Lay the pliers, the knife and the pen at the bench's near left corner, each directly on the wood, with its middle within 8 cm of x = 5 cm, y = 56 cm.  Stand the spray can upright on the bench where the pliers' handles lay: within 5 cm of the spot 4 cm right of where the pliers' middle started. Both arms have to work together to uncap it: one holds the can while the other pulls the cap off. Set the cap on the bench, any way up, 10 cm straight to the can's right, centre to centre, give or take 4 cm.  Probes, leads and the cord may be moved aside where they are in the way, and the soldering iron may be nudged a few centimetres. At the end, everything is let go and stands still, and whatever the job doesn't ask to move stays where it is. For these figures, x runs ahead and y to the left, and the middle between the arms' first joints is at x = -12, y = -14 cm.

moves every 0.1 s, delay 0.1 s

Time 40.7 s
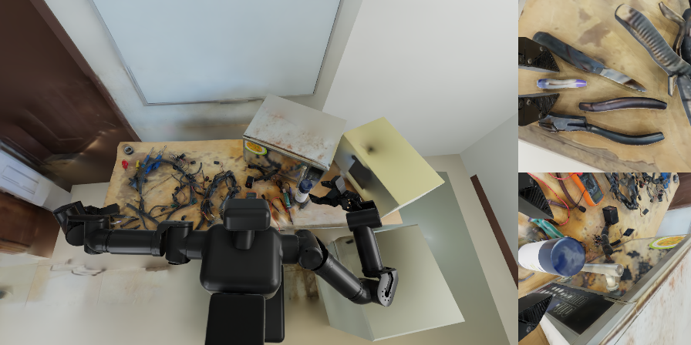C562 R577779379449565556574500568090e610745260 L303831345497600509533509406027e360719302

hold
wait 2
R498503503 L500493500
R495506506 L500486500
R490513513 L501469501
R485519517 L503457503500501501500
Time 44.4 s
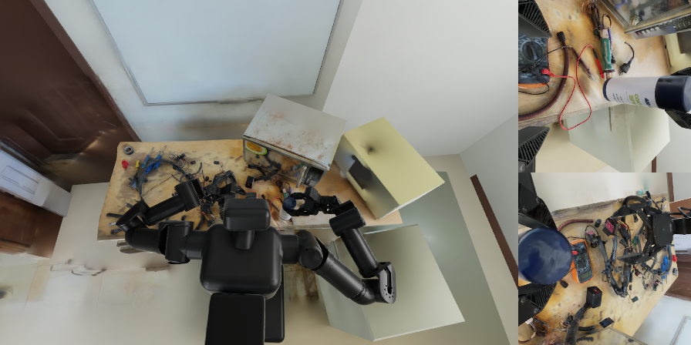C562 R539779356428565525531499595065e611743259 L501798360578562497496501400103e378759319

R497522494 L560510481498501489500
R498515497 L551510482498501490500e534535492
R499506499 L541507487499500492500e528527491
L533507487497500494500
L521504493499500496500
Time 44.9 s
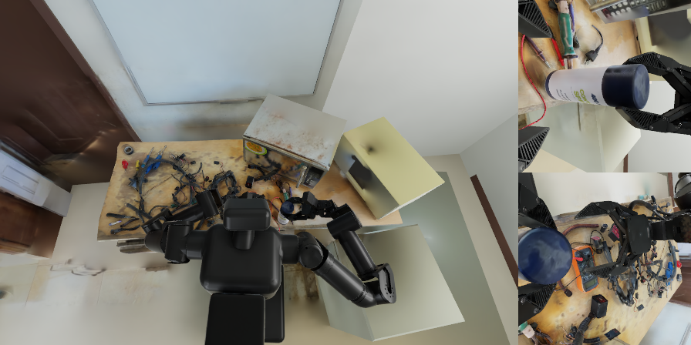C562 R538786354427564523531501595065e610742257 L525803354587549496495500400103e393774318

L513503496
L506502499
Re502495500 L502501500
Re502495500
hold
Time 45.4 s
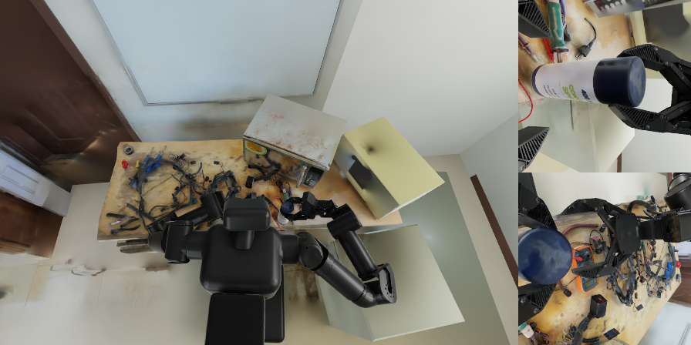C562 R538786354427564523531501595065e610742257 L528803353588547496495500400103e396777318

hold
hold
R501505500 L505503501
R501509500 L510505500
R500512499 L522511498
R499512498 L530515498
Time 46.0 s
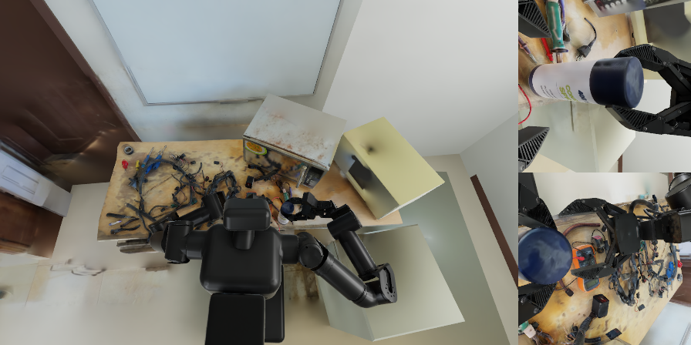C562 R539788354427564524531500595065e611741257 L531805353588548496496500400103e399778318

R499510498 L532515496
R500508499 L531512496
R500505500 L526510497
R500502500 L521508498
L515506499
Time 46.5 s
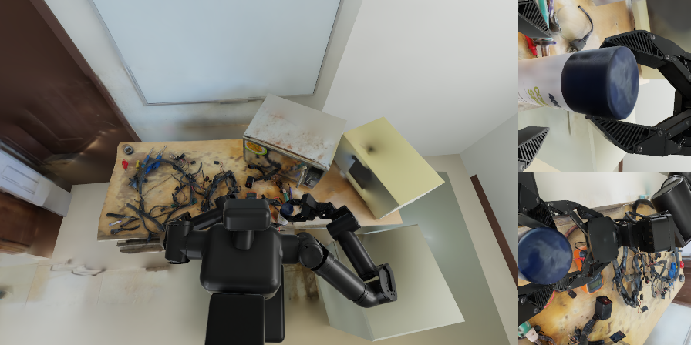C562 R539791354427564523531500595065e611741257 L545813353588548496495500400103e411783320

L511504499e511505496
L506501499500500499460e506504495
L502500498499500499460
L500500499499500499460
L500499500500500500460
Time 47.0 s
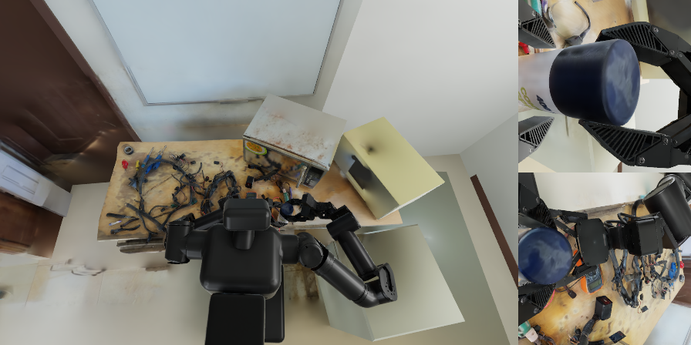C562 R539791354427564523530500595065e611741257 L548814353588547496495500400076e414784320

L500500499500500500460
L500500499500500500460
L500500499500500500460
L500500499500500500460
R500497500
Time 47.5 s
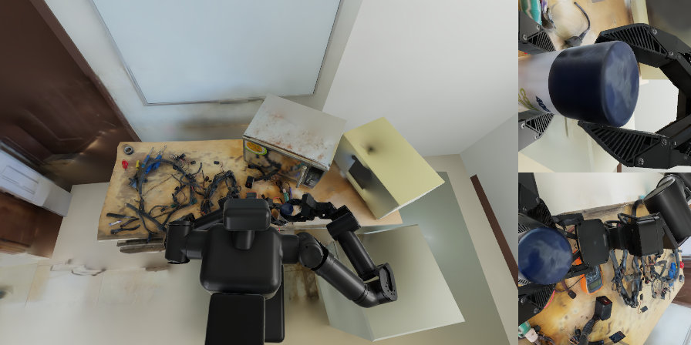C562 R538791354427564523530500595065e611741257 L548814353588547496496500400065e414784320

R500493500
R500488500
R499484501
R498476502 L498504501
R498470502 L497507502
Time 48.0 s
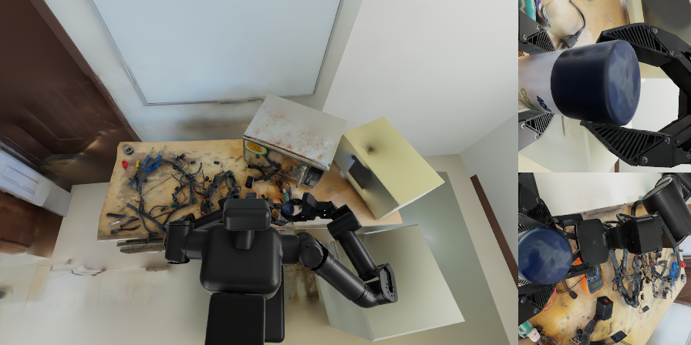C562 R539788353427565523531502595065e611741257 L549812352589546496495501400065e414784320

R498469502503499500490 L497506502
R500473502 L500499502
R499480502e504496504 L500499502
R499487502e504495503 L500499502
R499494500
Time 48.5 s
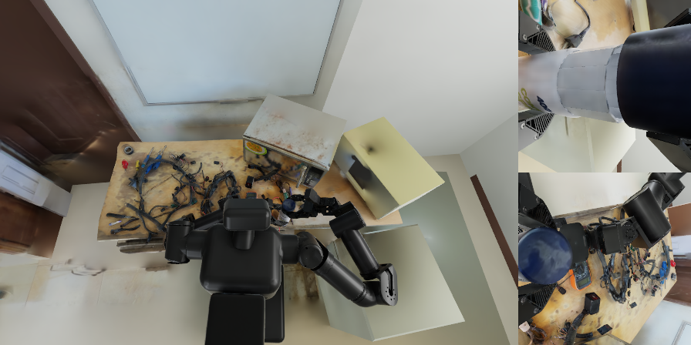C562 R539777354427564524531501595065e611741258 L548814352588547496495500400065e414784319

R499497499
R498498499
R498499499
R499499499
R499499500
R499499500
R505499500500501500490 L500500500500500500529
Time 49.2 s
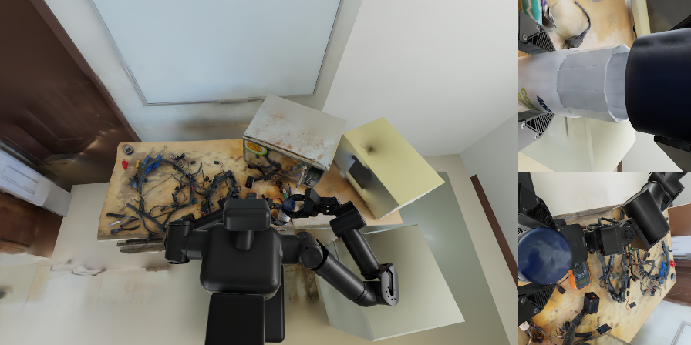C562 R539776354427564524531500595065e611740258 L548814353588547496496500400065e414784320

R511499501500503500490 L500500500500500500529
R527500503500507500490 L500500500500500500527
R539501503500511500490 L501500499499501500514
R549503504500514500490
R551505503500515500490
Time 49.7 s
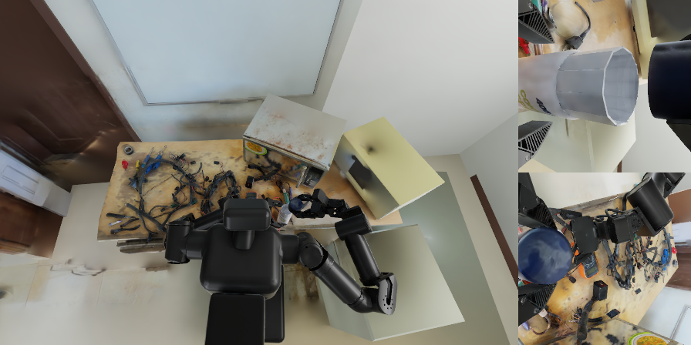C562 R550776355430564531541500591065e607741251 L548814353588547496495500400094e414784320

R543518503500515500490 L495497499
R532531502500513500490 L490495499
R516551499499512501490 L478490501
R506565498499512501490 L469486502
R498568496498510502490 L464483504
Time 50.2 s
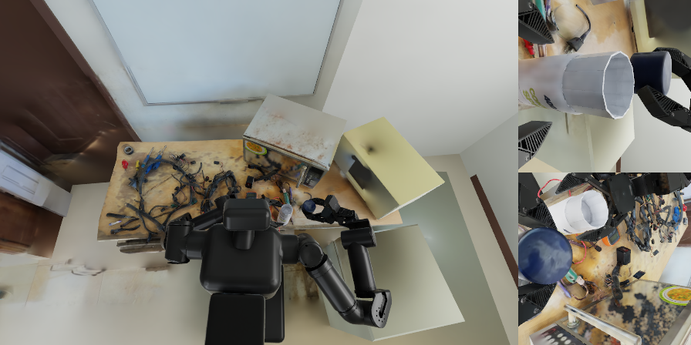C562 R567791358441564548561497579065e598744242 L542810353588547495495500400094e409783319

R497564496498509502490 L463483503
R498555497499508502490 L468486502
R497546498499507502490 L474490502e480492490
R498535499499505501490 L482494501e487496491
R498527499500503501490e490514502 L489496500
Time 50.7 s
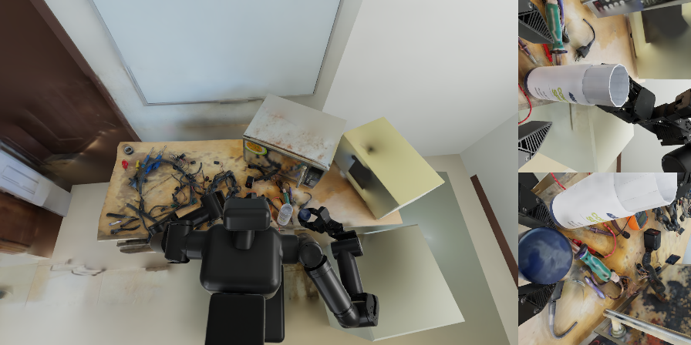C562 R567820357448565556573500569065e592749240 L527802354588547496495500400094e397778316

R500519500e492512502 L494499499
R500515501 L498500499
R500511501
R500509501
R500505501500501500521
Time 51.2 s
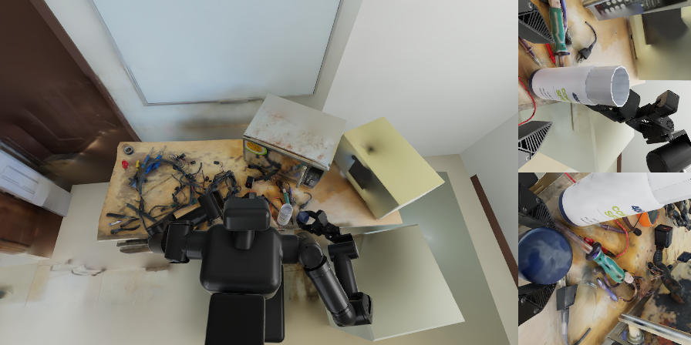C562 R567827357448564557573500568065e590753241 L526802354588547496495500400094e396777315

R500502501500501500521
R500500500500500500519
R500500500500500500509
hold
hold
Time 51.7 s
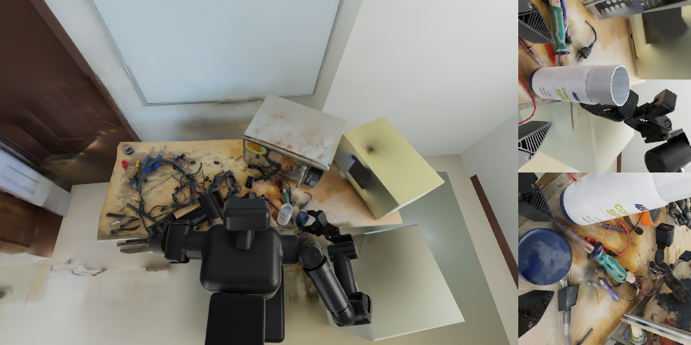C562 R567827357448564557574500567085e589753240 L526802354588547495495500400094e396777315

hold
R504495496
R507490492
R515480481
R522473473
R524475473
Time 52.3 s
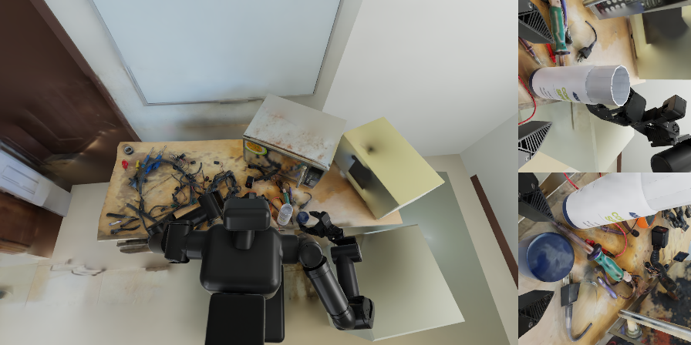C562 R571821353448563557574500568085e588750237 L526802354588547495495500400094e396777315

R521479476
R514485483
R509491489
R503496495
R501499498
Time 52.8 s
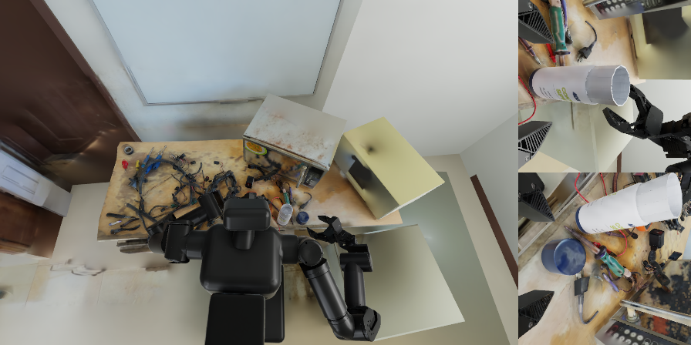C562 R578813345449564557574499567085e585742231 L526802354588547495495500400094e396777315

hold
hold
hold
hold
hold
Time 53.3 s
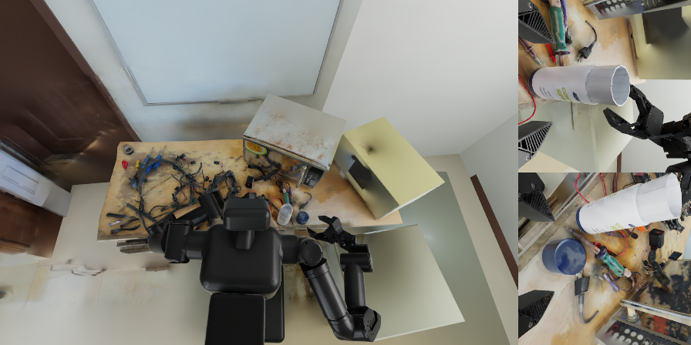C562 R578813345449564557574500567085e585742231 L526802354588547495495500400094e396777315

hold
hold
hold
hold
hold
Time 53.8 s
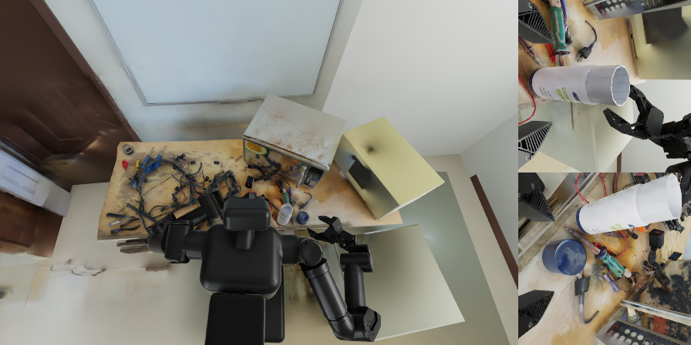C562 R578813344449564557574500567085e585742231 L526802354588547495495500400094e396777315

hold
hold
hold
hold
hold
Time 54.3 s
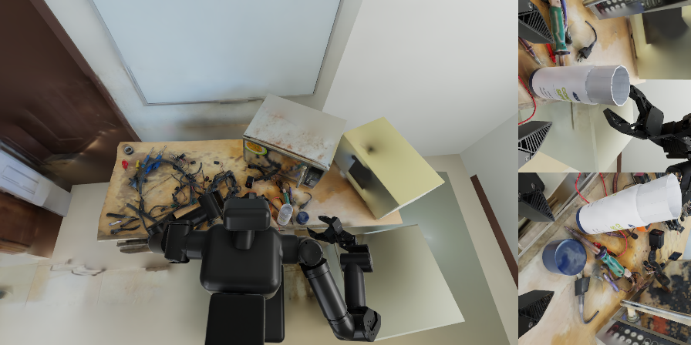C562 R578813344449564557574500567085e585742231 L526802354588547495495500400094e396777315

done
